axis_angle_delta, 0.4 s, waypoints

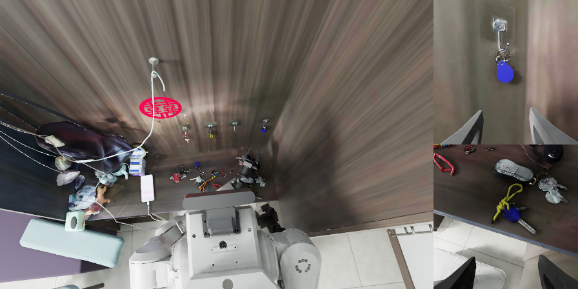R 208 -232 100, 71 23 -66, 31 -95 0, 59. L 504 -227 242, 82 -51 26, -53 -85 0, 44. Camera 35 7 1520, 38 -3 -93, -10 -99 -1

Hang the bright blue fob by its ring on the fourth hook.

right position: 0.0 0.0 0.0; rotation: -0.18 0.98 -0.01 0.8; gripper: 6.0
left position: 0.1 0.1 0.7; rotation: -0.86 -0.45 0.23 1.9; gripper: 4.5
